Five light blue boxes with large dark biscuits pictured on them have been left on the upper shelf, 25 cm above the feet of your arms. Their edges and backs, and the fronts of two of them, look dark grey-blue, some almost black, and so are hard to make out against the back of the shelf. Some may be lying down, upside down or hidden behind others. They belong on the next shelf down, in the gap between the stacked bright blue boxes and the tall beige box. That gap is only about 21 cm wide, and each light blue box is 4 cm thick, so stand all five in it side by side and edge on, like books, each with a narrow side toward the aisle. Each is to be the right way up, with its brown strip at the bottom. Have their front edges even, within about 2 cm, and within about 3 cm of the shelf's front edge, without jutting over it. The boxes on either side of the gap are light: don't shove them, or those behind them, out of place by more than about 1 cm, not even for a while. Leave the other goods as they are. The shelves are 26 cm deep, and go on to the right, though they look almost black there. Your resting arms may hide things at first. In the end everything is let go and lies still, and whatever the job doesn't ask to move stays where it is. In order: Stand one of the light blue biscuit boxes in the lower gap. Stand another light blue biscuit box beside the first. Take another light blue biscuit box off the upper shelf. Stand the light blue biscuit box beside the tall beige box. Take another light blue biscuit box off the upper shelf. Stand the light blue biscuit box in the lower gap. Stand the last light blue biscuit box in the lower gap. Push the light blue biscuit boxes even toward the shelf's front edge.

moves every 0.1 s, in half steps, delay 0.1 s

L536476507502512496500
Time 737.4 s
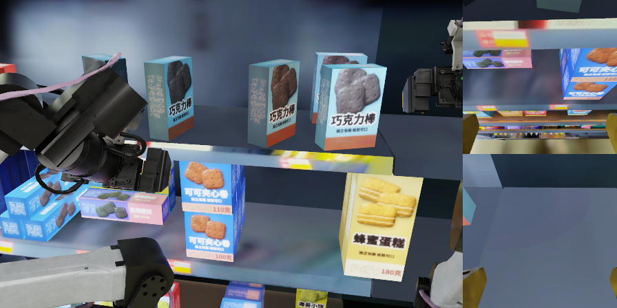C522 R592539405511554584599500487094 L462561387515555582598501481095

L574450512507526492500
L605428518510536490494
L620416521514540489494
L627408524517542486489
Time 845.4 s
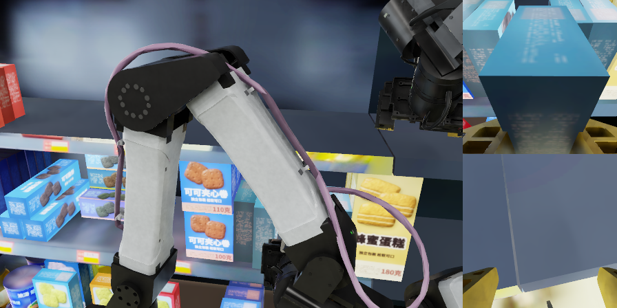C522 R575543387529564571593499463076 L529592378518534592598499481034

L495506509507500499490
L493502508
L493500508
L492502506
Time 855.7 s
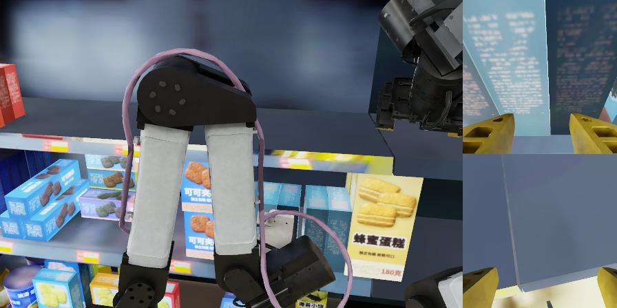C522 R575543387529564571593499463076 L522606399518524595598505480041

L502478486498498491500
L494478487498498494512
L487478484499498496512
L486476480499498496516
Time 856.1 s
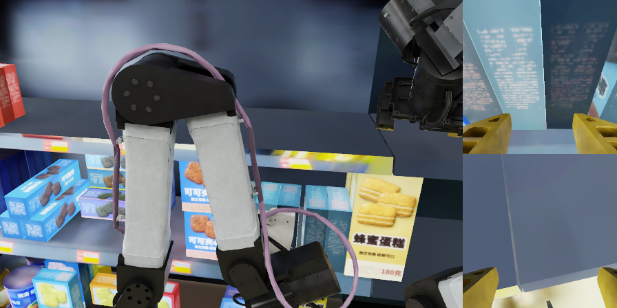C522 R575543387529564571593499463076 L521603396518524595598505480049

L488474479499498496510
L491466479499496493514
L491462482498494491509
L496470485498496491510
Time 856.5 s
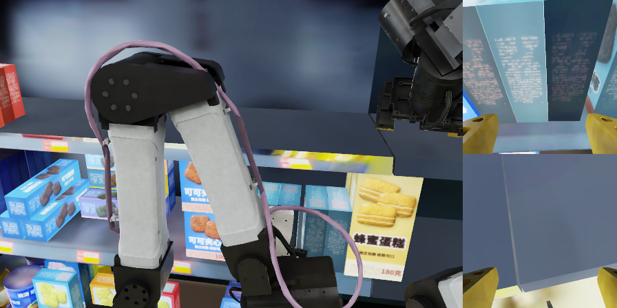C522 R575543387529564571593499463076 L520600392519524595598505480067

L500478490498498491506
L505488491498500491500
L512488490497500490500
L517488492498500488500
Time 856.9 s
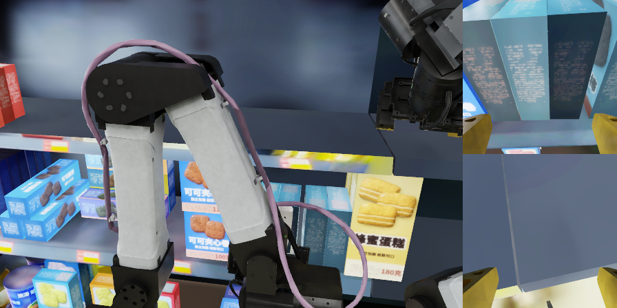C522 R575543387529564571593499463076 L520598390518524595598504480074

L515492496497500490500
L509496498499500493500
L507496499498500494500
L507496499498500494500
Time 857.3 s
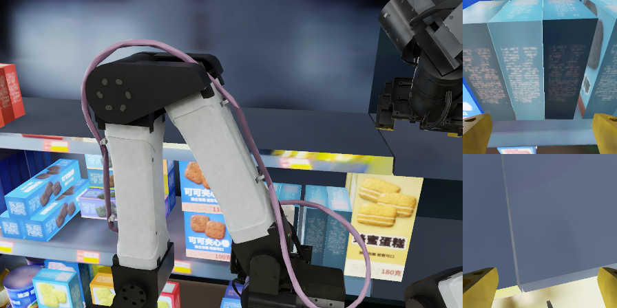C522 R575543387529564571593499463076 L521597390519524595598502480074

L509496498498500494500
L509496498498500494500
L507496499498500494500
L507496499498500494500
L506496498
L504498499
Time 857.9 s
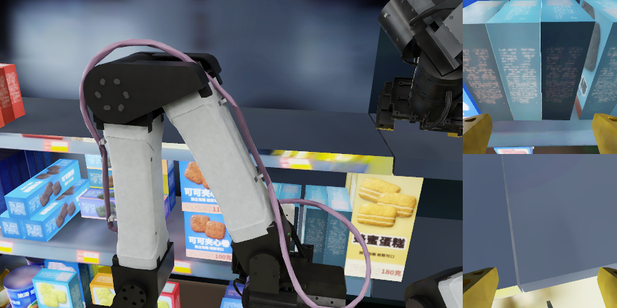C522 R575543387529564571593499463076 L521597390520524595598500480074

hold
hold
hold
hold
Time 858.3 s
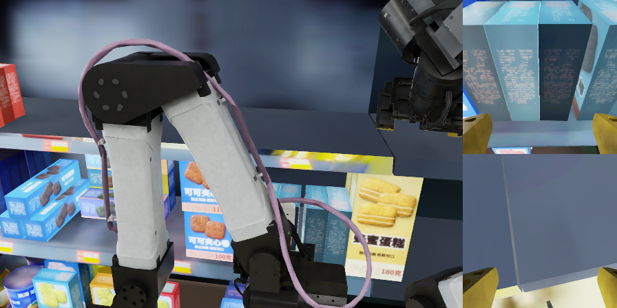C522 R575543387529564571593499463076 L522597390520524595598499479074

hold
hold
hold
hold
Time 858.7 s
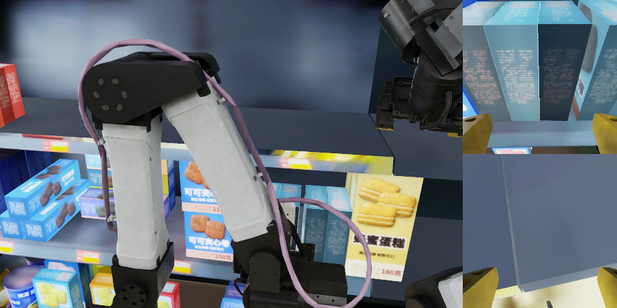C522 R575543387529564571593499463076 L522597390520524595598499479074

hold
hold
hold
hold
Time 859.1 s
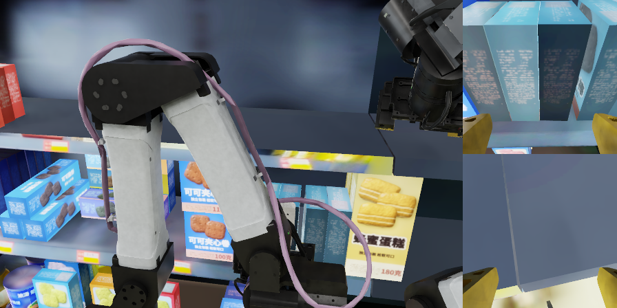C522 R575543387529564571593499463076 L522597390520524595598499479074

hold
hold
hold
hold
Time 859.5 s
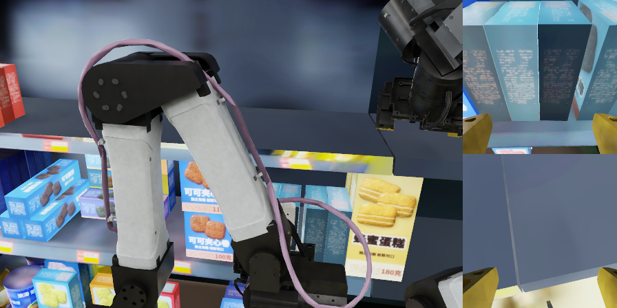C522 R575543387529564571593499463076 L522597390520524595598499479074

done
